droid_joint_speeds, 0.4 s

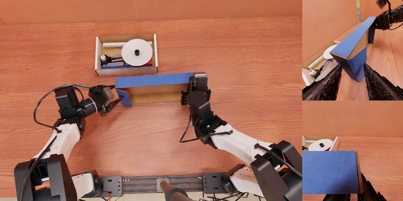R joints 31 84 27 29 28 13, 366 -127 133, 93 1 -37, 2 -100 2, 8. L joints 10 82 29 14 59 47, 326 158 143, 54 -78 -32, -84 -51 -18, 48. Camera 38 30 885, 33 0 -95, -3 -100 -1

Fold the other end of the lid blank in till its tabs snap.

[-0.02, -0.02, -0.01, 0.00, -0.03, -0.02, 1.00, -0.80, -0.24, -0.33, 0.59, -1.84, -1.19, 0.62]
